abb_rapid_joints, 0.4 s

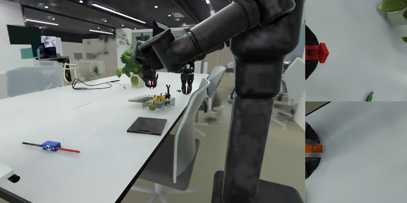R joints -49 -79 70 -124 -16 66 51, 337 -395 13, 0 -1 -100, 91 -42 0, 23. L joints -63 15 -69 -82 43 47 -22, 516 -158 96, 19 -72 -66, -97 -26 1, 24. Camera 89 833 297, 38 -89 -28, -92 -39 -1
T_ROB_R: MoveAbsJ [-49.5,-79.0,70.1,-123.9,-16.2,65.8,51.2], vmax, fine, tool0;
T_ROB_R: g_MoveTo 23.1;
T_ROB_L: MoveAbsJ [-63.4,15.0,-69.1,-82.2,43.2,46.6,-22.2], vmax, fine, tool0;
T_ROB_L: g_MoveTo 23.8;

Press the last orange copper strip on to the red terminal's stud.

T_ROB_R: MoveAbsJ [-49.6,-79.0,70.1,-124.2,-16.1,66.0,50.7], vmax, fine, tool0;
T_ROB_R: g_MoveTo 1.3;
T_ROB_L: g_MoveTo 12.2;
